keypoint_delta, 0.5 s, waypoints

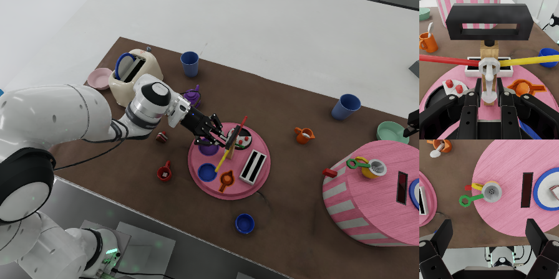R 488 472 220, -1 100 5, 90 3 -44, 88. L 43 732 344, 80 42 -44, -48 -1 -88, 24. Camera 859, -1 90 43, 100 1 0

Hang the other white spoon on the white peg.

R488513504501502497510498516 L478488510502500505497501497
